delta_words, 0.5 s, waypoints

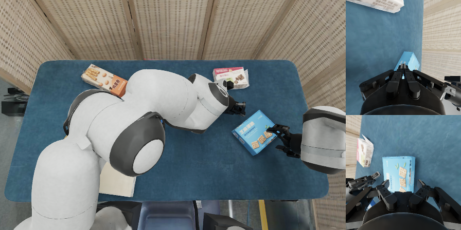R 434 786 190, -30 88 37, 55 47 -69, 85. L 324 810 315, 78 61 -13, 60 -79 -10, 1. Camera 873, 1 94 35, 100 -1 0

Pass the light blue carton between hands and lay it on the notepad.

R left 8 down 30 away 9 tipaway 0 close 1 L right 2 down 28 near 7 tipaway 0 close 1
